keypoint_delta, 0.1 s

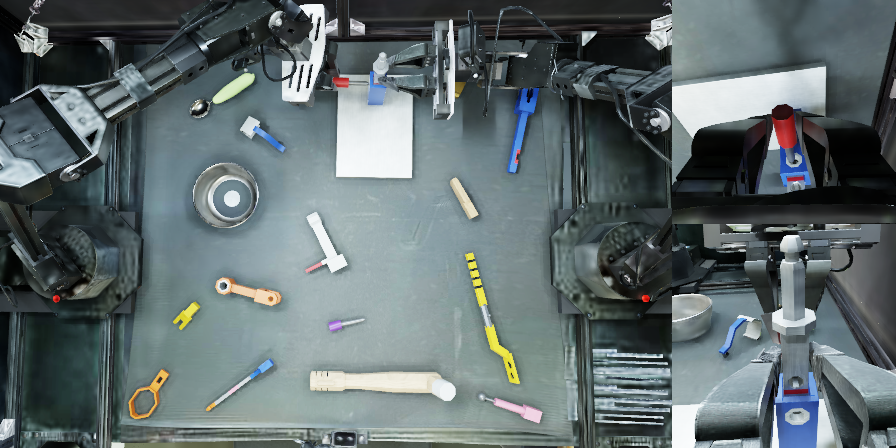R 60 727 303, -100 0 0, 0 0 100, 16. L -25 760 304, 32 95 -3, 16 -2 99, 15. Camera 855, -2 100 8, 100 2 0

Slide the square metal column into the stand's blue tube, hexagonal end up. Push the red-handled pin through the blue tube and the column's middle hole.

R500500500500500516500500484 L505500499498500485503499515
